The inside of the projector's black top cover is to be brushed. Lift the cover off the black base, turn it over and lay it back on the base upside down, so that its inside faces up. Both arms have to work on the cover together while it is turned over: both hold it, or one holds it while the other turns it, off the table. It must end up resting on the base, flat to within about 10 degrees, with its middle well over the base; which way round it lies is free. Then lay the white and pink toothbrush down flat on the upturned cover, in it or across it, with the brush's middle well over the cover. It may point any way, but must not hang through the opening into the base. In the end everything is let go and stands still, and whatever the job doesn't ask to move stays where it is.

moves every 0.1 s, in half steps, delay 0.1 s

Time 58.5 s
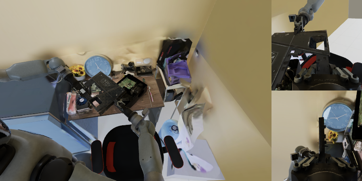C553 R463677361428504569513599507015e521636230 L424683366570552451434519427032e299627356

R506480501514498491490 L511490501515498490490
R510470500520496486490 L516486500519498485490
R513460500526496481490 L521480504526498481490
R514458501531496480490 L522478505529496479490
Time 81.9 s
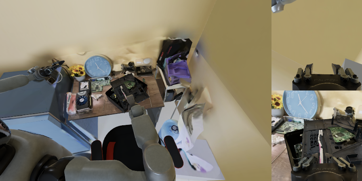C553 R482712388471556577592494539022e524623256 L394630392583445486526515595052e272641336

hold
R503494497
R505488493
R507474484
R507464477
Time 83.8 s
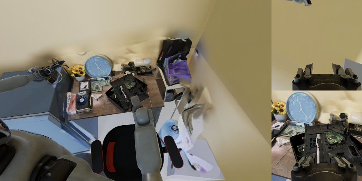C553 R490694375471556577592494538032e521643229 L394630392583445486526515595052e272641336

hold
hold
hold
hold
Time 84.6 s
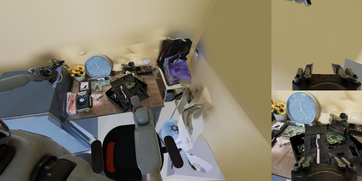C553 R490694375471556577592494539032e521643229 L394630392583445486526515595052e272641336

hold
hold
hold
hold
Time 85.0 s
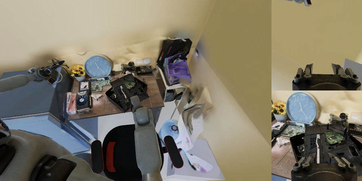C553 R490694375471556577592494539032e521643229 L394630392583445486526515595052e272641336

done
